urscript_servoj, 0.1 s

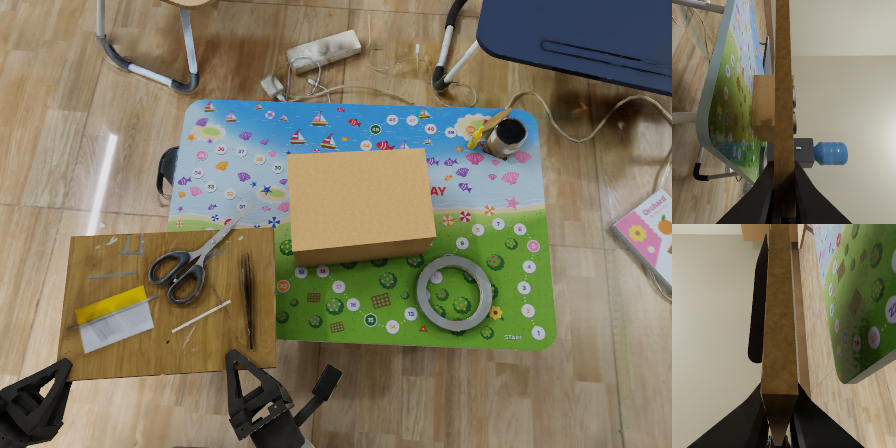R joints 32 15 -27 -92 75 5 -30, 394 64 84, 82 57 -3, -2 -2 -100, 11. L joints 30 32 21 -83 78 49 -56, 375 285 86, 83 -56 -2, 1 -1 100, 11. Torso joints 305. Base. Camera 379 -70 732, 31 1 -95, 4 -100 0
servoj([0.5536, 0.2653, -0.4636, -1.6048, 1.3069, 0.0787, -0.5172]) # right
rq_move(223) # right
servoj([0.5295, 0.5600, 0.3610, -1.4443, 1.3650, 0.8495, -0.9841]) # left
rq_move(224) # left
set_torso([0.305])
set_base([0.000, 0.000, 0.0000])

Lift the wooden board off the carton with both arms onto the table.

servoj([0.5187, 0.2197, -0.4339, -1.4631, 1.2885, 0.0856, -0.6100]) # right
rq_move(255) # right
servoj([0.4482, 0.5432, 0.2813, -1.2841, 1.2768, 0.7802, -1.0923]) # left
rq_move(255) # left
